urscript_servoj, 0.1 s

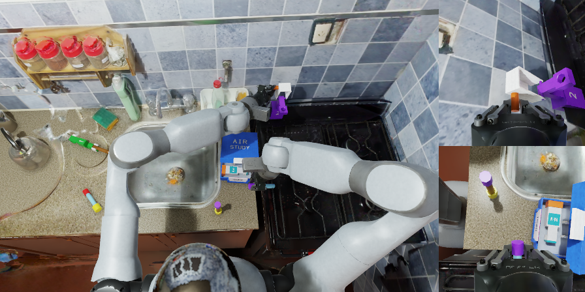R joints 82 63 -129 121 78 -20 -34, 350 -149 104, 2 19 -98, 100 3 3, 22. L joints 147 88 -95 -66 -48 22 0, 715 -260 207, 69 -59 -42, -52 0 -85, 16. Camera 21 -42 1143, 43 1 -90, -3 -100 -2
servoj([1.4256, 1.0928, -2.2453, 2.1126, 1.3540, -0.3542, -0.5974]) # right
rq_move(201) # right
servoj([2.5700, 1.5405, -1.6547, -1.1496, -0.8394, 0.3816, -0.0080]) # left
rq_move(216) # left

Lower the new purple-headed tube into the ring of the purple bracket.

servoj([1.4780, 0.9676, -2.3499, 2.0754, 1.3019, -0.2815, -0.6547]) # right
rq_move(255) # right
rq_move(255) # left
